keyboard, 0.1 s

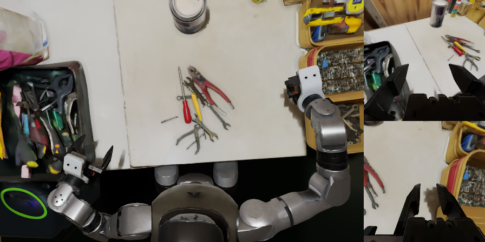R 274 748 42, -10 85 52, 96 -5 27, 31. L -285 693 -130, 31 59 75, 93 -3 -36, 82. Camera 874, -6 99 -9, 100 6 0

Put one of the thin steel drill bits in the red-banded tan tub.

R> a14 f4 q4
